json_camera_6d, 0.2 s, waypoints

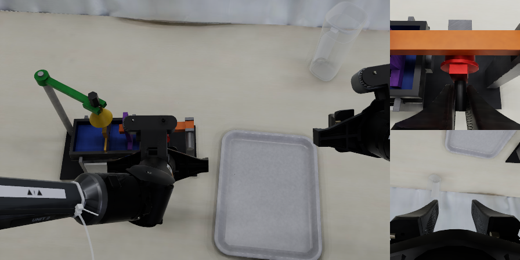R 226 -14 572, -8 -20 98, -99 10 -6, 49. L -60 44 723, 0 -17 99, 100 -1 0, 10. Camera 743, 0 -50 -86
{"right": {"position": [0.226, -0.014, 0.572], "rotation": [0.084, 0.975, 0.208, -0.994, 0.097, -0.057], "gripper": 0.049}, "left": {"position": [-0.060, 0.044, 0.723], "rotation": [-0.008, -0.985, -0.173, 1.000, -0.008, 0.001], "gripper": 0.010}}

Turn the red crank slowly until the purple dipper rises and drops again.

{"right": {"position": [0.226, -0.014, 0.572], "rotation": [0.083, 0.975, 0.208, -0.994, 0.096, -0.057], "gripper": 0.049}, "left": {"position": [-0.061, 0.042, 0.726], "rotation": [-0.008, -0.985, -0.174, 1.000, -0.009, 0.007], "gripper": 0.000}}
